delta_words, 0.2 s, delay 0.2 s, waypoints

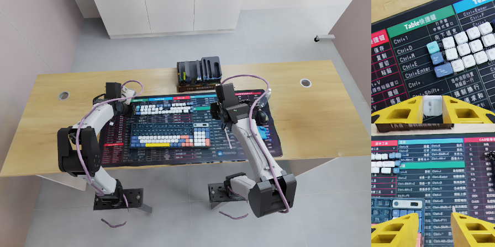R 135 731 441, -2 81 59, 100 -1 5, 30. L -288 850 512, 9 88 47, 96 4 -27, 16. Camera 936, -1 89 45, 100 1 0

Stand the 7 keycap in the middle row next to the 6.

R right 0 tipaway 0 open 1 L right 90 up 20 away 40 tipaway 1 ccw 11 tipright 5 close 4
